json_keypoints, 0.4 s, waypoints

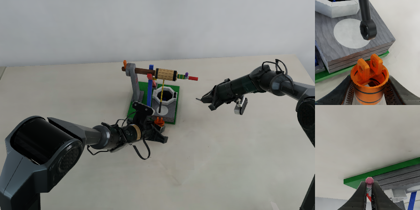R 450 -179 74, 26 57 -78, -81 57 15, 8. L 365 6 36, 50 -58 -64, -62 -76 21, 36. Camera -2 27 714, 56 -3 -83, -5 -100 0
{"right": {"points": [419.0, -246.9, 167.7, 460.9, -186.4, 71.9, 438.6, -170.8, 75.9]}, "left": {"points": [305.3, 76.5, 113.2, 347.4, -14.9, 42.0, 382.1, 27.8, 30.0]}}

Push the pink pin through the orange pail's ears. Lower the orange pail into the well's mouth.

{"right": {"points": [398.5, -215.2, 174.4, 419.9, -138.0, 84.5, 401.6, -130.9, 88.5]}, "left": {"points": [310.3, 78.2, 121.6, 357.4, -9.1, 50.7, 384.7, 24.1, 41.5]}}
